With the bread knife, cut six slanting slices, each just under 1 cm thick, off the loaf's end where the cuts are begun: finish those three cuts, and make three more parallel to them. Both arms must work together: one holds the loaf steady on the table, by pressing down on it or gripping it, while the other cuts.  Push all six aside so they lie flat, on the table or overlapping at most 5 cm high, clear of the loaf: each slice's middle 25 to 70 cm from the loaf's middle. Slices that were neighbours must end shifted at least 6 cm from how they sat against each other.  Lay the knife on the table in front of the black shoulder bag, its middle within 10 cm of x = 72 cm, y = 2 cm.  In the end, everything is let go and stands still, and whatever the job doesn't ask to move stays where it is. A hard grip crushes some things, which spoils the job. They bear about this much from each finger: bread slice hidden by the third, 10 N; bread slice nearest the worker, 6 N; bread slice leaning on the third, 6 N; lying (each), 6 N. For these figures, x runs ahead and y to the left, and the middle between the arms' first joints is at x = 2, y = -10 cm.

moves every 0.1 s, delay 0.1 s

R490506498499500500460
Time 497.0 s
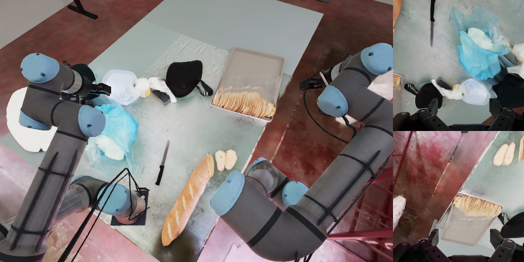C561 R609662389501589546400500501087 L396664387499589546400501497088

R480511496498501500460
R455525491495501500460
R433537486493502500490
R411549482491502500465
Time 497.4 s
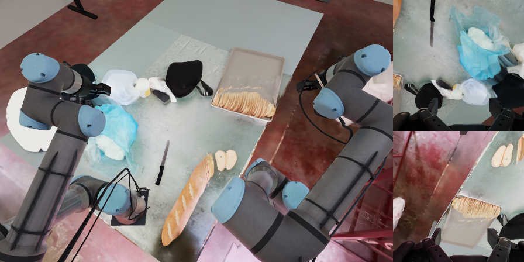C561 R604665389501590544400500502072 L396664387499589546400501497088

R397557479489502500482
R388562476488503500500
R383565475488503500500
R381567474488503500500
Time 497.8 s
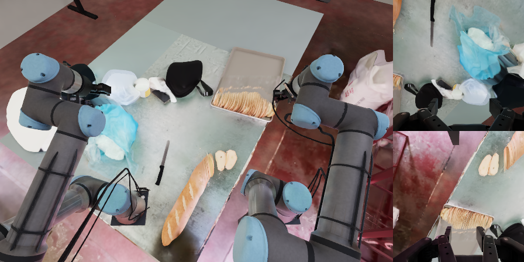C561 R581678385501593536400499503046 L396664387499589546400501497088

R380567474488503500500
R379568473488503500500
R379568473488503500500
R378568473487503500500
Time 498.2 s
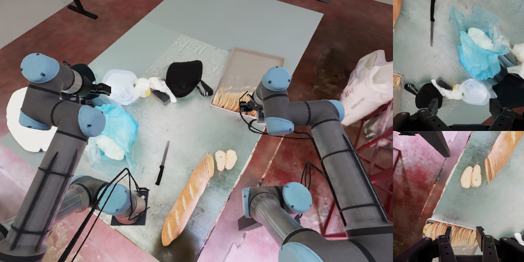C561 R552694381500597526400499506045 L396664387499589546400501497088

R378568473487503500500
R378568473487503500500
R378568473487503500500
R378568473488503500500
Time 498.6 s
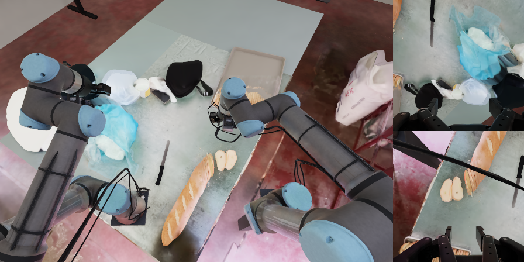C561 R523710376500599515400499509045 L396664387499589546400501497088

R377568473488503500500
R377569473488503500500
R377569473487503500500
R377569473487503501500
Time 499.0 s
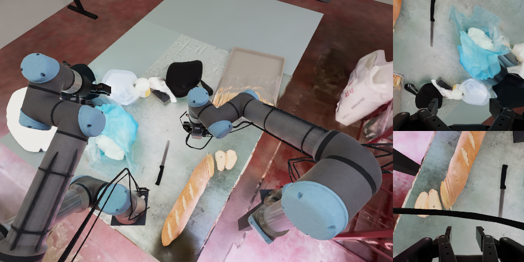C561 R493726371500600505401499511045 L396664387499589546400501497088

R378569473487503501500
R382570474487503501500
R386572474488502500500
R406577476490502500500
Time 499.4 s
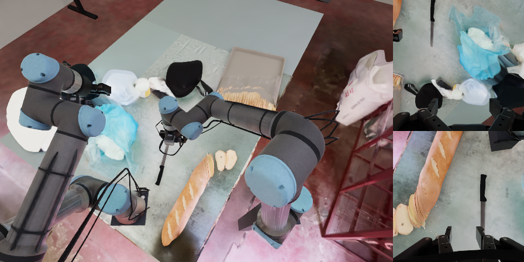C561 R464742366499600494401500514046 L396664387499589546400501497088

R424582477492502500500
R450587480495501500500
R469590483497501500500
R483584485
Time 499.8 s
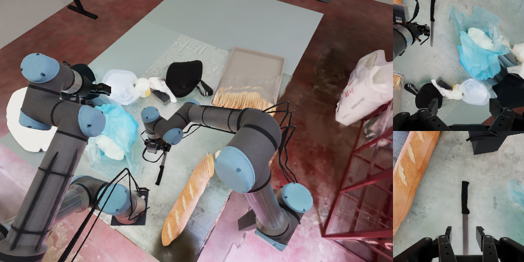C561 R444761362498599487401500515045 L396664387499589546400501497088

R491577488
R496562490
R498547492
R500531495
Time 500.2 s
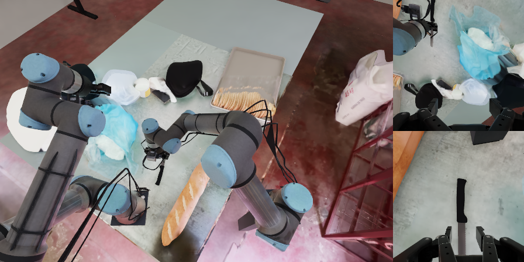C561 R441780359498599486401500516045 L396664387499589546400501497088

R500519496
R500511498
R500506498
R500503499
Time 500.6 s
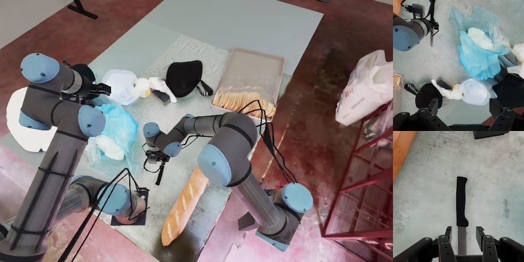C561 R441785358498599486401501516045 L396664387499589546400501497088

R500502499
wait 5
R500505499
R500510498
R499520497500499500500
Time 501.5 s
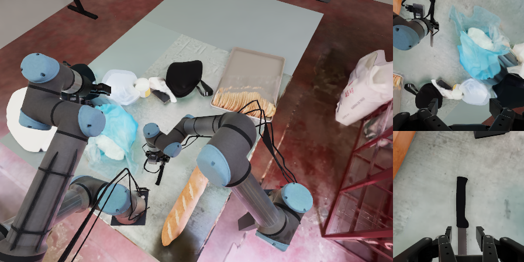C561 R441786358498599486401501516045 L396664387499589546400501497088

R499529495
R499532495
R499532495
R500525496
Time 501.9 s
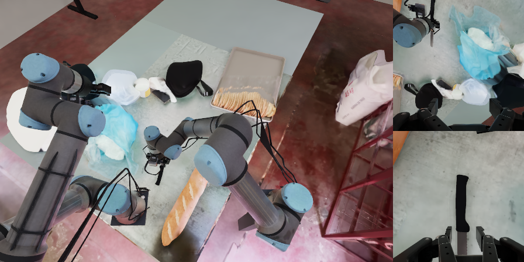C561 R441792357498599486401501515045 L396664387499589546400501497088

R500518497
R500511498 L501501501
R500506499 L501501501
R500503499 L508507506497500497460
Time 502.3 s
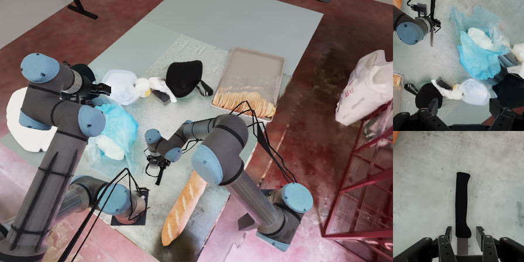C561 R440797356499599486401501515045 L396664387499589546400501497088

L514512511494499495460
R500500500500500500460 L525521519490499492460
R500500500500500500460 L532527525487498489490
R500499500500500500460 L539533530485498487473
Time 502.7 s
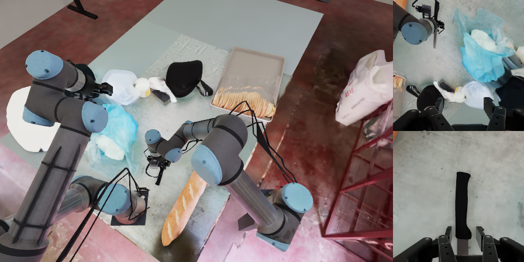C561 R440798356499599486401501515045 L400667389502591542400504497065

L543537532484497486489
R500491500500500500462 L545539534483497485500
R500484500500501500471 L546539535482497484500
R501468503499506499471 L546540536482497484500
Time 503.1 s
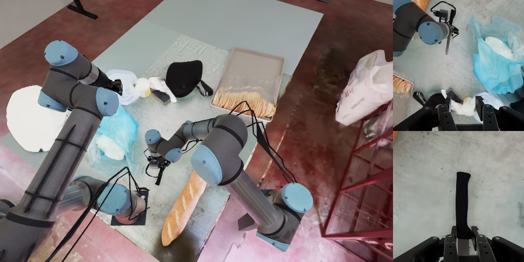C561 R441798356499599486401501515028 L410675396512595529401514494046

R502453507498512499471 L547540536482497484500
R511442517495527495490 L547540536482497484500
R518435528492540492490 L547539536482498484500
R527432538489553489490 L547539536482498484500
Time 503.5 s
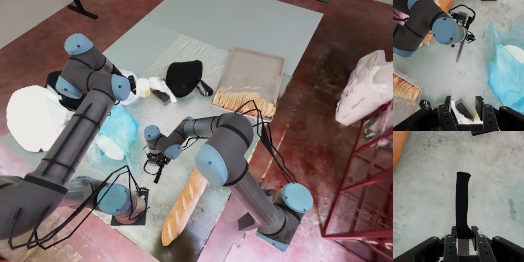C561 R442789357499599484403503525028 L421685404523596514404525488046

R534432546487563486490 L546539536482498484500
R538432551485569484490 L546539536482497484500
R541432554484573483490 L546539536482497484500
R542435555481574484490 L547539536482497484500
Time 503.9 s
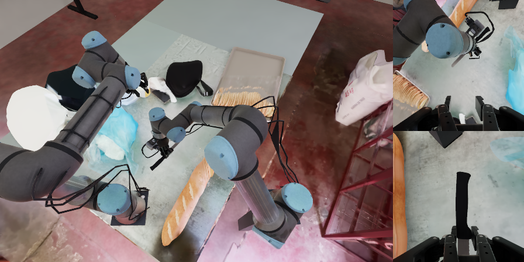C561 R449773367499596474427517566028 L433695412535594499408535482046

R542439555479574486490 L547539536482497484500
R540449554474572493490 L546540535483497485500
R538459553470571500490 L545540533483498486500
R537469552467570507490 L542541525486498489500
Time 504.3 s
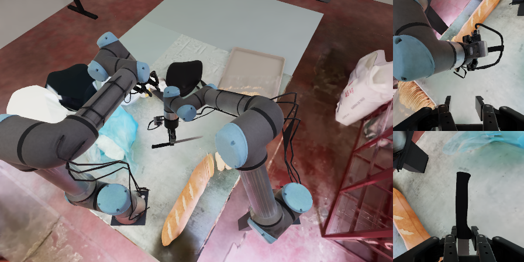C561 R460759379488591460480537591028 L445704420547587486413543474046

R536476552465569513490 L540542518489499491500
R535480552464569516490 L538543507493499494500
R535482554464569518490 L535544500496499496500
R534484553465567519490 L533545494498500498500
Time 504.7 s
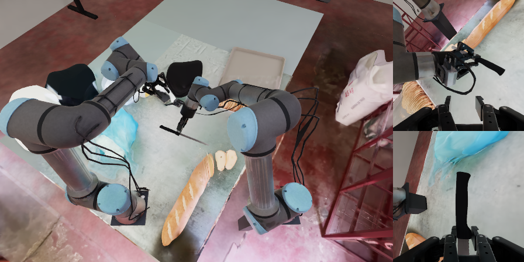C561 R469753391454576453526562574028 L455714425554582478417546469046

R534484552466565519490 L532545491
R530486544472554517490 L531544490
R525488536477544514490 L530543489
R518491524485529510490 L525536491
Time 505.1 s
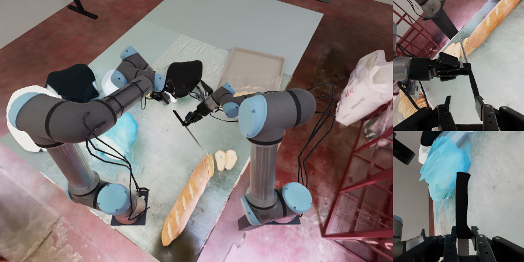C561 R477751403422555470544583535028 L462725423555581477418547468046

R511494514491518506490 L520530492
R506497507495510503490 L514520495
R503498504497505501490 L508512496
R502499502 L505507498
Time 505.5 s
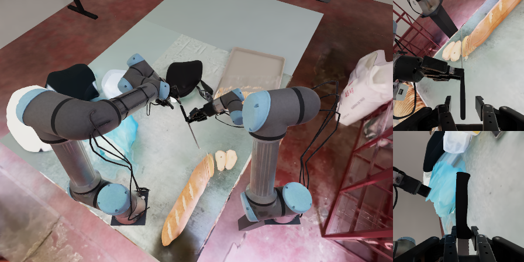C561 R480749407414547481544588518028 L467732421555581477418547468046

R501499502 L502504499
R501500501 L501502499
hold
hold
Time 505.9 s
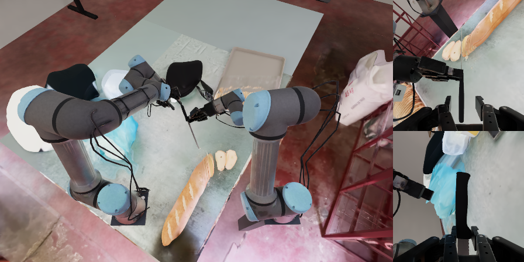C561 R480749407413546482544588516028 L468733420555581477418547468046

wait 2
L504505499
L508510498
L517523495
L525534492
L530541490
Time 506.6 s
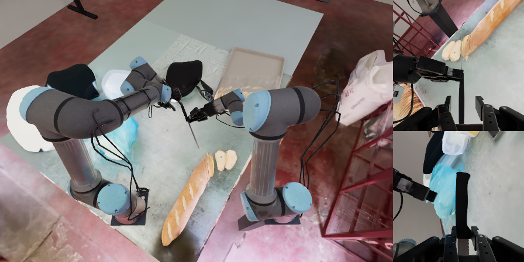C561 R480749407413546482544588516028 L470736420555581477418547468046

L533546489
L529541490
L525535491
L518525494
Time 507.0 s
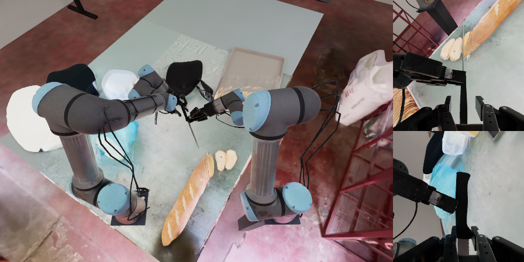C561 R480749407413546482544588516028 L477746417555581477418547468046

L512516496
L507509498
L503505499
L501502499500501500460
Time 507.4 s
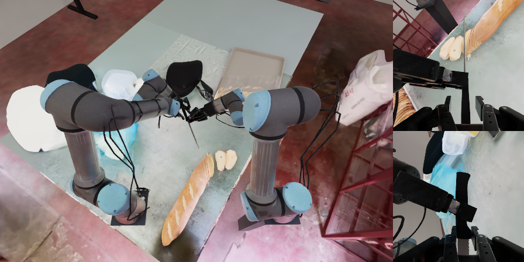C561 R480749407413546482544588516028 L481751416555581477418547468046

L500501500500501500460
L500501500501501500460
hold
L500500500500500500470
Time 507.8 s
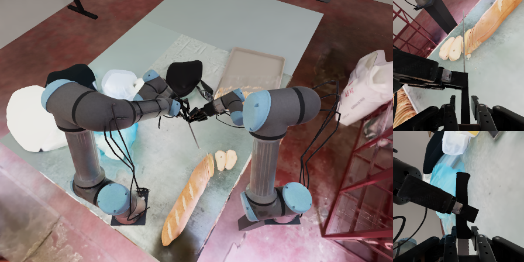C561 R480749407413546482544588516028 L481751415555581477417547469023

L500499500500500500486
L500499500500500500487
L500499500500500500487
L500499500500500500487
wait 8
R500500500501500500526
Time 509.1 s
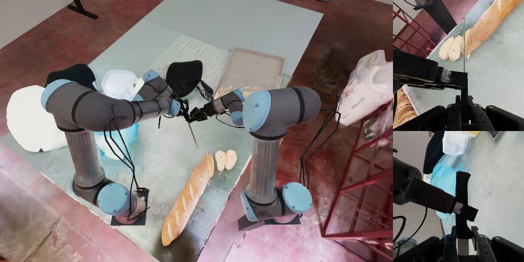C561 R480749407413546482544588516028 L481751415554581477417547469014

R501500500501500500526
R507497502501500500526
R513493503500500500526
R527486506500500500526
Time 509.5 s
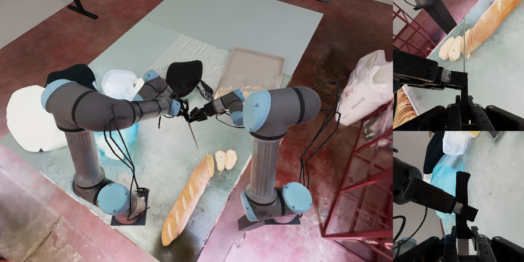C561 R481748407413546482544588517036 L481751415554581477417547469014

R538479509500500500511
R548474498502503495500
R554471486504506491500
R555472457507512481500 L503503499500500502490
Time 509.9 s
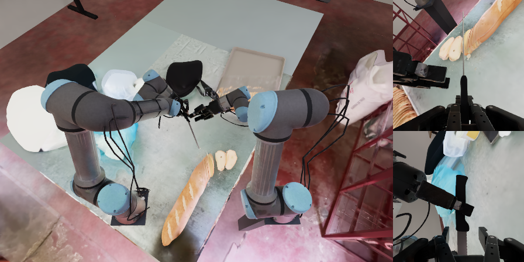C561 R489744408414547482545588517054 L481751415554581477417547469014

R555473433510517473500 L505505497499501503490
R554475411513521465500 L513511491498502507490
R554476398515525461500 L519517485497504510490
R551479390516527459500 L525524480496505514490
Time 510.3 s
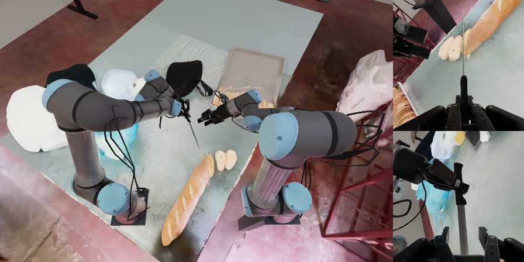C561 R501737394424565495564576516054 L482752415552582476416545469014

R549481387516528459500 L530528476496506516490
R534490386515527464533 L532530474496507518490
R520499387515526469533 L534531473495507519490
R498512388514524476533 L534531472495507519490
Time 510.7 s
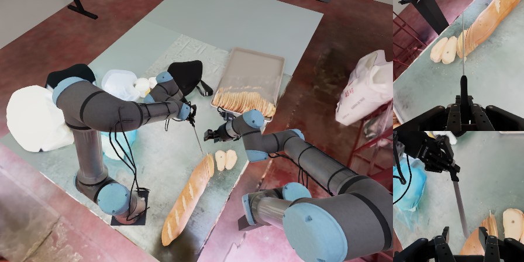C561 R510734365453587516588547506054 L489758409541587472410533472014

R480522389513523482533 L534531472495507520490
R466529389513522486525 L534531472495507520490
R457534388512521489509 L534531472495507520490
R452536387512520490500 L532531474496507518490
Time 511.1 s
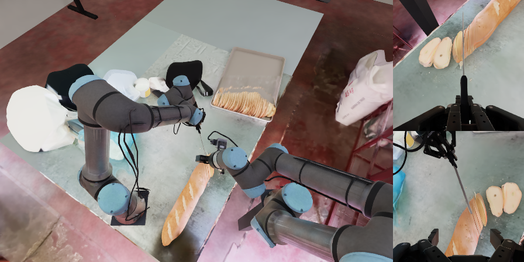C561 R506739339475592531595529492087 L497765403524591467404517477014

R449538386512520490500 L529531476496506516490
R448539385512519490500 L521530482497505512490
R448540384512519490500 L515529487498504509490
R449541384512519490500 L508527492498502506490
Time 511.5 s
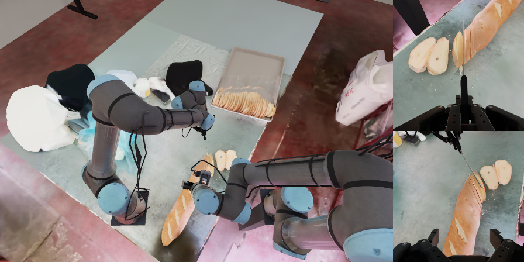C561 R493748312490590542595521477087 L504772397510593464402504482014

R449541384512519490500 L504526495499501503490
R449542385512519490500 L501522497
R450543387512519490500 L500518498
R450545400510516491500 L500513499
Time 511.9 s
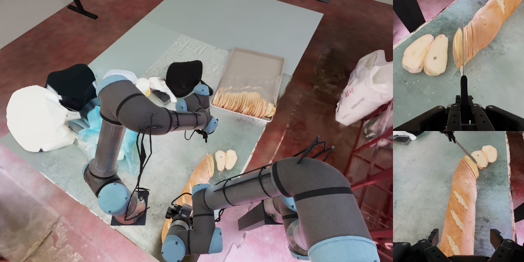C561 R479758286506587550592514464087 L506777396507593463401501483014

R450548413508513492500 L499509498
R451551434506509495500 L499506498
R451553452504506497500 L499504498
R459546468502503498500 L498503498
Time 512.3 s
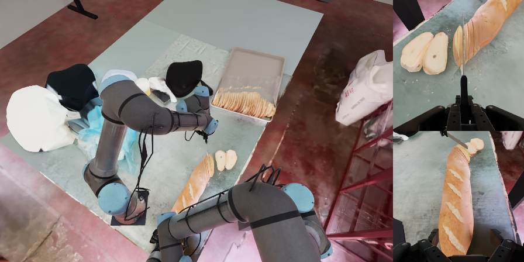C561 R466769265518582554588511454087 L506780396507593463401501483014

R466539479 L498502499
R477527487 L498502499
R486516493
R492509496
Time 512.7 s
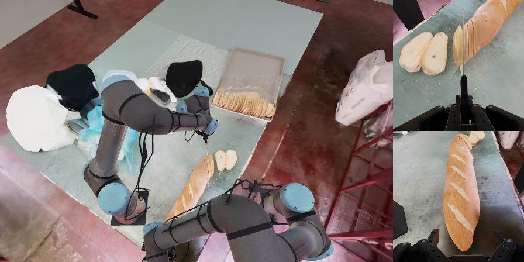C561 R458778259520581555587510452087 L506780395507593463401500483014

R496504498
R498502499
hold
hold
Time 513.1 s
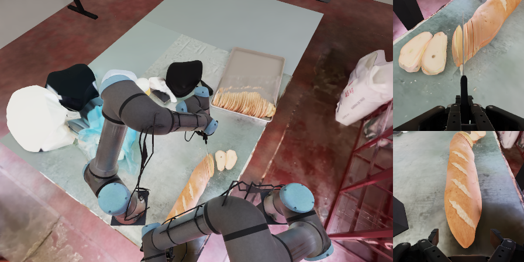C561 R456780258520581555587510452087 L506780395507593463401500483014

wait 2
R502504502
R503508504
R506518510
R509527516
R510533520
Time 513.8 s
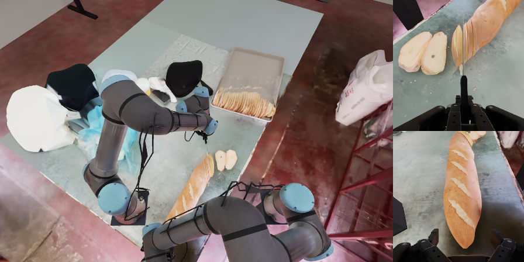C561 R457782259520581555587510452087 L506780395507593463401500483014

R511536522
R509533521
R508528519
R506520514
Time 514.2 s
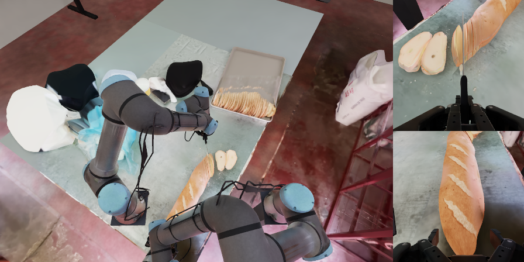C561 R459790263520581555587510452087 L506780395507593463401500483014

R504514510
R502508507500500500460
R501505504500500500460
R501502503500500500460
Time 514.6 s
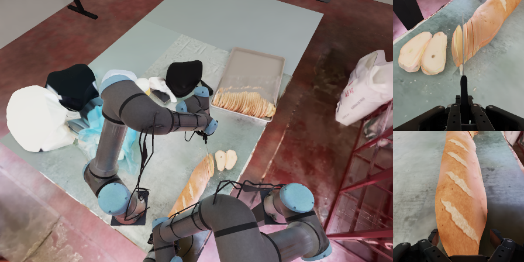C561 R460794266520581555587510452087 L506780395507593463401500483014

R500501502
R500501502500500500460
R503501501500500500460
R503501501500500500460
